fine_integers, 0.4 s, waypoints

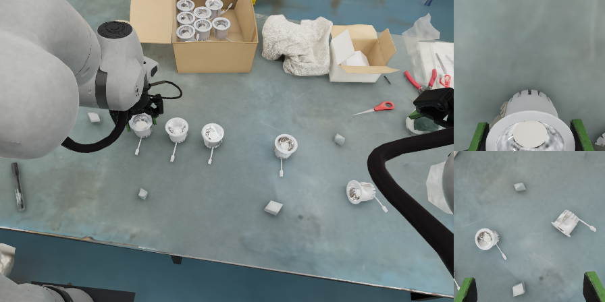R 344 -362 392, 47 -2 -88, -56 -78 -28, 86. L 521 242 40, 0 1 -100, 44 -90 -1, 66. Camera 4 0 848, 49 -1 -87, 9 -99 7
34443,-36204,39242,-27456,9751,-7035,8560,52096,24238,3971,-30559,-7006,12,6557

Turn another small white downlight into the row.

34439,-36219,39258,-27455,9748,-7030,8560,52213,24341,4008,-30594,-6857,14,8560
